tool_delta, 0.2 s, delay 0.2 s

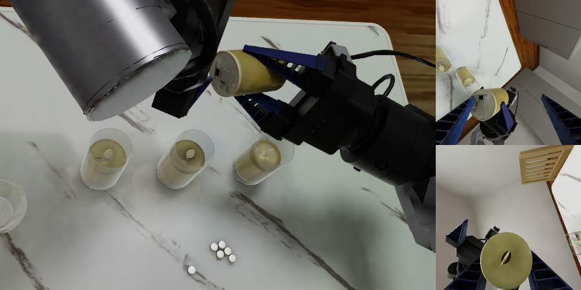R 194 491 286, -93 -5 38, -16 95 -27, 48. L 160 453 303, 50 72 48, 16 -62 77, 103. Camera 716, 30 89 35, 95 -32 0

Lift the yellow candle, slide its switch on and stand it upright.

R500500500500500500455 L493503507500500500501
